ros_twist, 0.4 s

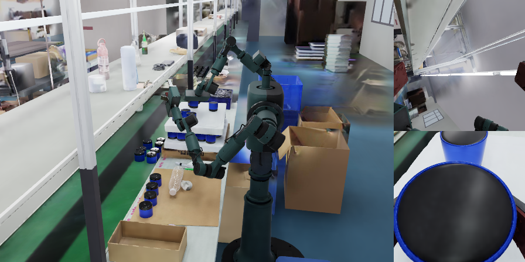R 423 -451 254, 29 -75 -60, -95 -30 -7, 59. L 512 -112 422, 37 -78 51, -27 44 86, 83. Camera 86 1829 897, 13 -93 -34, -99 -14 0

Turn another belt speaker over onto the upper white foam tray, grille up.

right_twist: {linear: {x: -0.014, y: -0.025, z: -0.008}, angular: {x: -0.10, y: 0.06, z: 0.05}}
right_gripper: {position: 0.044}
left_twist: {linear: {x: 0.000, y: 0.000, z: 0.000}, angular: {x: 0.00, y: 0.00, z: 0.00}}
left_gripper: {position: 0.084}
